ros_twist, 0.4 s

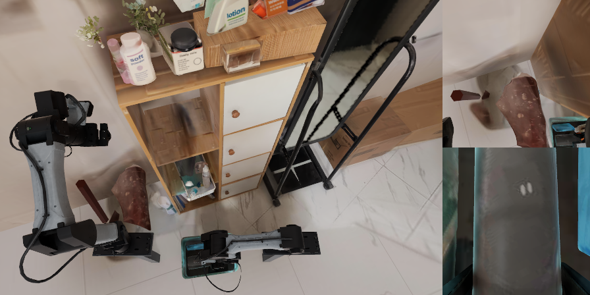R -16 -4 115, -7 45 -89, 99 14 0, 60. L 280 359 864, 48 2 -88, 3 -100 0, 98. Camera -138 -42 1548, 48 -1 -88, -1 -100 1

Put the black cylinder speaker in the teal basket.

right_twist: {linear: {x: 0.013, y: 0.005, z: 0.002}, angular: {x: 0.03, y: -0.06, z: -0.02}}
right_gripper: {position: 0.072}
left_twist: {linear: {x: 0.000, y: 0.000, z: 0.000}, angular: {x: 0.00, y: 0.00, z: 0.00}}
left_gripper: {position: 0.098}
